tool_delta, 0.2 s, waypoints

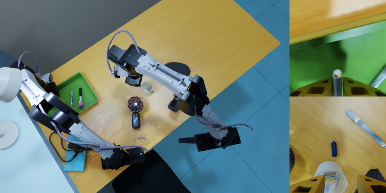R -51 774 294, 1 100 8, 17 -8 98, 32. L -453 825 216, 9 98 -15, 93 -2 37, 7. Camera 868, -1 97 26, 100 1 0

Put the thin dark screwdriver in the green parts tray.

R509492510500499502499 L495490512502498500493
